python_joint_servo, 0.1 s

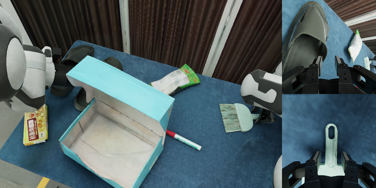R joints -1 47 4 -91 -4 137 22, 691 -211 18, -1 1 -100, -88 -47 0, 38. L joints 11 22 19 -133 -90 124 30, 525 389 95, 58 -55 -60, 20 -62 76, 25. Camera 109 -9 859, 48 23 -84, 43 -90 0
right.servo_j([-0.014, 0.824, 0.074, -1.589, -0.062, 2.399, 0.387])
right.gripper.move(0.038)
left.servo_j([0.195, 0.375, 0.326, -2.325, -1.568, 2.165, 0.525])
left.gripper.move(0.025)

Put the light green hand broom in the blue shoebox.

right.servo_j([-0.011, 0.825, 0.068, -1.594, -0.070, 2.415, 0.391])
right.gripper.move(0.000)
